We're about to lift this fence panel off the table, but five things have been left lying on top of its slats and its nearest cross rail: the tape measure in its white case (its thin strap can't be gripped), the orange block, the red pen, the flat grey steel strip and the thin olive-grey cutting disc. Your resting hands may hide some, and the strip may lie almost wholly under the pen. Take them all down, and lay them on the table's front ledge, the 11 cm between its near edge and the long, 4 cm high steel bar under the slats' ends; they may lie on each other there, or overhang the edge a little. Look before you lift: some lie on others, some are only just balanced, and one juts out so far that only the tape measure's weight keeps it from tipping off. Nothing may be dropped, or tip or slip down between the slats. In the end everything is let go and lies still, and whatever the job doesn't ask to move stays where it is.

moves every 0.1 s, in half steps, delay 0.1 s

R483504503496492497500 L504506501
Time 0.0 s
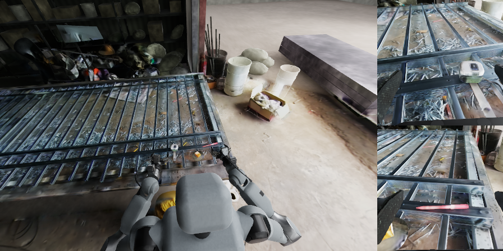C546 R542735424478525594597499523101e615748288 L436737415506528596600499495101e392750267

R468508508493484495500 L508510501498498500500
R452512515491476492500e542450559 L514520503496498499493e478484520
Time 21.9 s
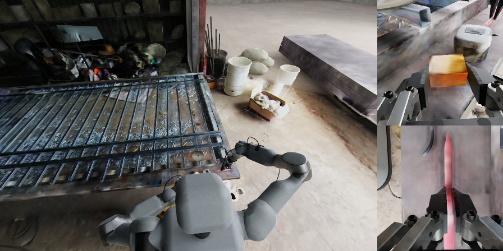C546 R554790401466594496491501600009e622670340 L504786392563537568573501431040e384740289

R498500502500500500516 L498504502500500500518
R498500502500500502513 L498504502500500500514
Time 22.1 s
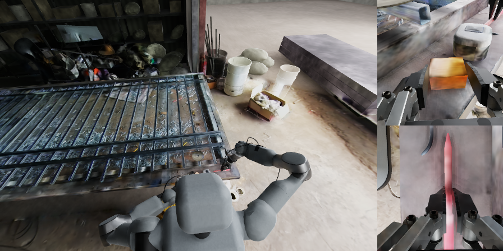C546 R554790401466594496490501600015e621671340 L504786392563537568573501431048e384741289

R498500502500500502505 L498504502
hold
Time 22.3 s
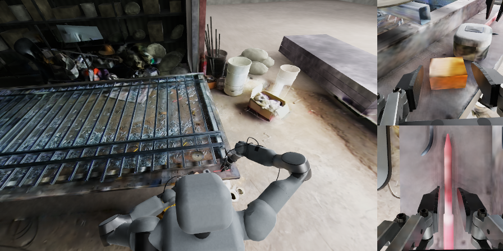C546 R554790401466594496491501600023e621671340 L504786392563537568573501431056e384741289

hold
hold
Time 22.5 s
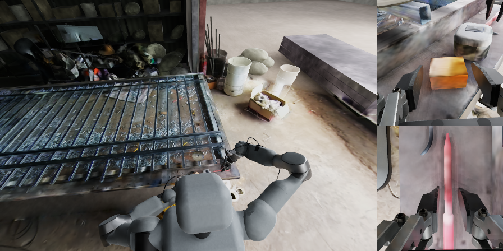C546 R554790401466594496491501600024e621671340 L504786392563537568573501432056e384741289

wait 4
R500484500 L500480498
R500468500 L500460498
R502450500 L506448503507500505500
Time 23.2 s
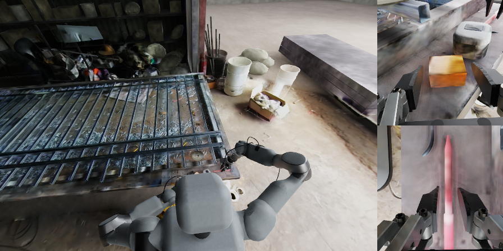C546 R554789401466594495490501600024e622670340 L504786392563538567573500431056e384740289

R504440499 L511450508516500513500
R511432498 L515462507519502518495
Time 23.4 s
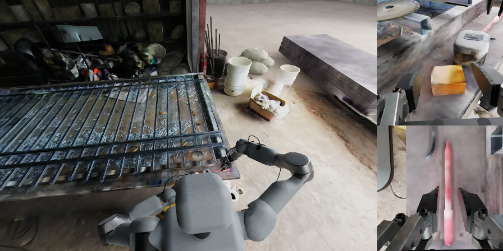C546 R554783400466594495490502600024e623669338 L504781392562538569573505432056e383740290

R515428497 L516472503521504520495
R513442498 L509480504515502515500
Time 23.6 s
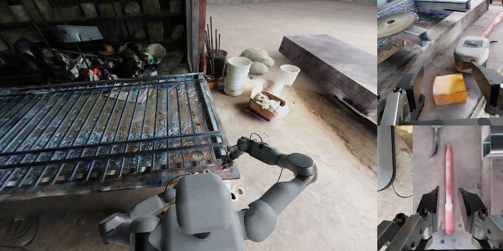C546 R555776400466594495490502600024e624667335 L505778393559538571572516432054e384740291

R511442498 L511480504517502517494
R514436492e518500469 L513478507522504524495
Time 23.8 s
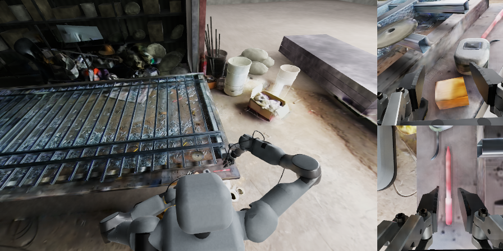C546 R557771400466594495490501600024e626665332 L506777393557537573570524433052e384740293

R511454498e515504476 L514482503515504515500
R504470501 L511482506516502513495
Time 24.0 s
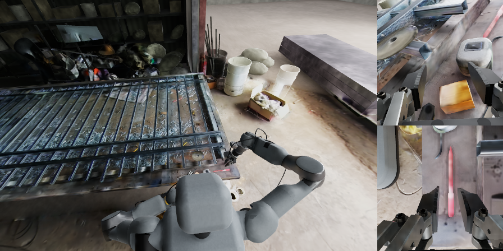C546 R558765399466594496490501600024e627665330 L507775394555537575567534434048e385741294

R505474495 L506482509522502522495
R504480499 L506480509526504525493
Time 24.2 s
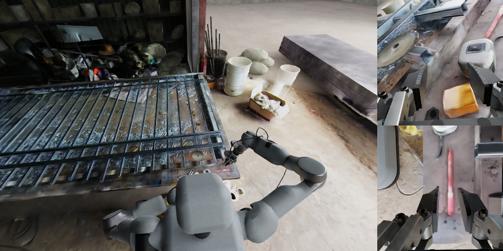C546 R559762399466594495490501600024e628665328 L508774395553535577564543436046e386741296

R502492500 L502482509526504525495
L498486510523502527494
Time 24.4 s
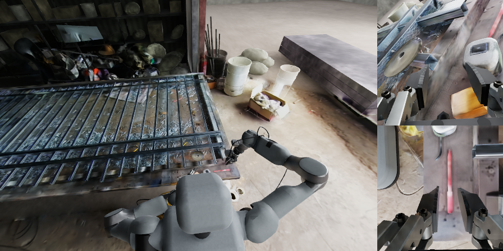C546 R559760399466594496490501600024e628665328 L508773395551533579558555440042e386741298

L496488511523502527500
L492488511525504527494
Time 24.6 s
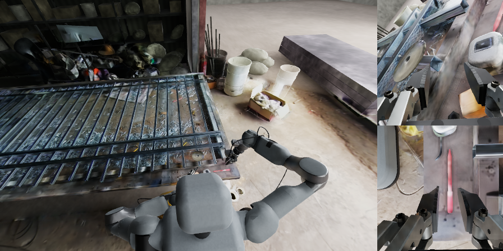C546 R559760399466594496490501600024e628665328 L508771396548531582551566445039e386740300

L488494512525504527500
L483496513525502527495
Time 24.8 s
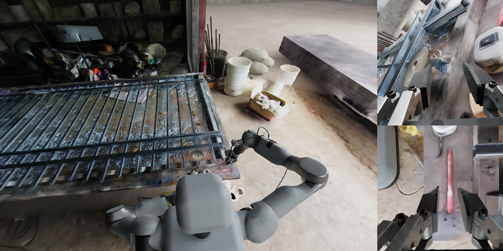C546 R559760399466594496490501600024e629665327 L507770397547528584544575451036e386739302

L481496515525502527500
L479498514523502527495
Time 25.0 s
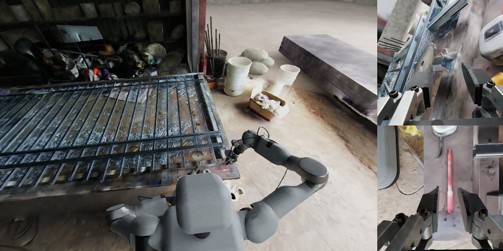C546 R559760399466594496490501600024e629665327 L505770398545524586535584458033e386738304

L477498516523502527500
L477496514525502527495
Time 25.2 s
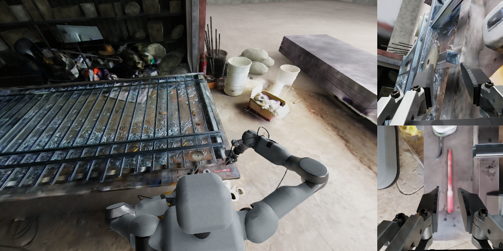C546 R559760399466594496490501600024e629665327 L504770399544521588526590465031e385736305

L477496514525502529500
L481500515525502529495
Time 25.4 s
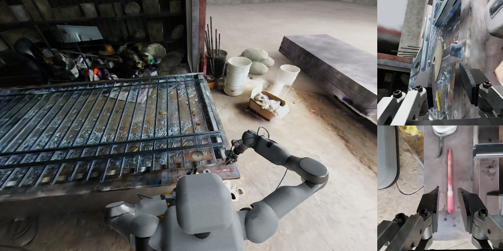C546 R559760399466594496490501600024e629665327 L501769401542517589517595474028e385734307

L483498517525504527500e499500496
L486502522520502522495e501506492
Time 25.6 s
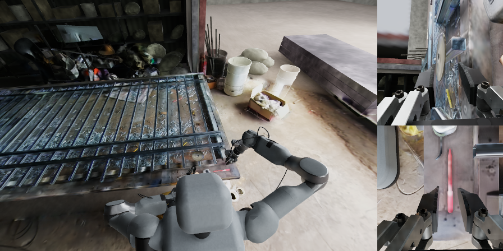C546 R559760399466594496490501600024e629665327 L500768402542513590506598483026e384733308

Re495490503 L483506527515500517500
Re495488503 L492502519508500510500
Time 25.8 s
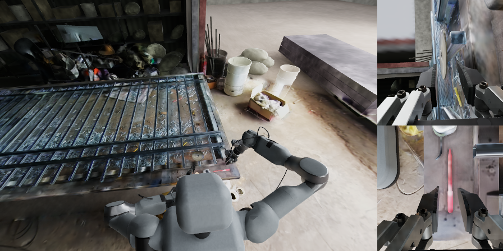C546 R559760399466594496491501600024e629664327 L499769404542510590499599490023e384734307

L499502518e508514491
L507500516e511522486
